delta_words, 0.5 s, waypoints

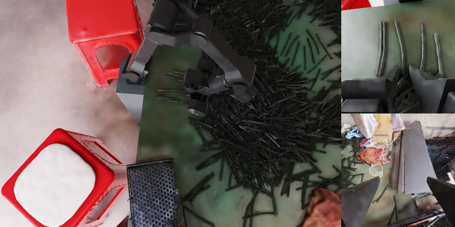R 169 481 -350, 75 66 -8, -10 -1 -99, 86. L 69 733 277, -51 85 12, 23 -1 97, 19. Camera 747, 0 97 26, 100 0 0

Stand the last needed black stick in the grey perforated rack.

R tipaway 0 L right 0 tipaway 0 close 19
